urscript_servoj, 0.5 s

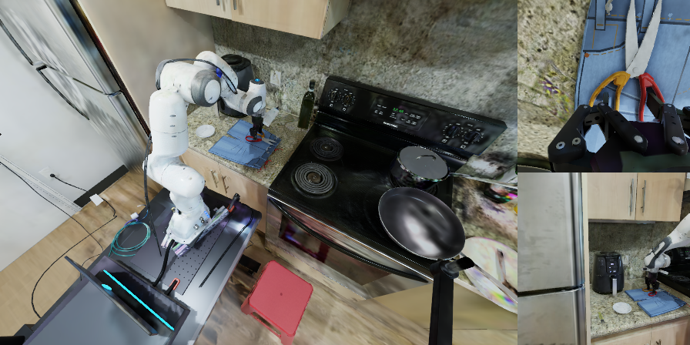R joints -5 20 -1 -121 2 141 -97, 575 -60 30, 0 0 -100, -100 4 0, 62. Camera -260 -488 881, 54 27 -80, 44 -90 -1
servoj([-0.0812, 0.3467, -0.0249, -2.1124, 0.0305, 2.4617, -1.7002])
rq_move(75)

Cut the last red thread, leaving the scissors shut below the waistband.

rq_move(139)
